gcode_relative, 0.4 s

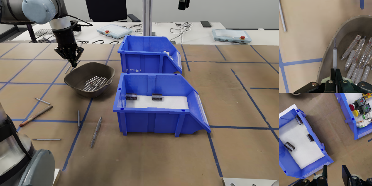R 492 -126 382, 1 0 -100, 86 -50 1, 28. L 560 329 115, 0 0 -100, -11 -99 0, 5. Camera -68 -18 508, 74 5 -67, 5 -100 -2

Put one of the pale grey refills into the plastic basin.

T1 G91 G1 X0.0 Y0.0 Z0.0 A0.0 B0.0 C0.0 S27.9
T2 G91 G1 X-14.0 Y-34.4 Z-30.5 A0.0 B0.0 C-10.8 S0.0
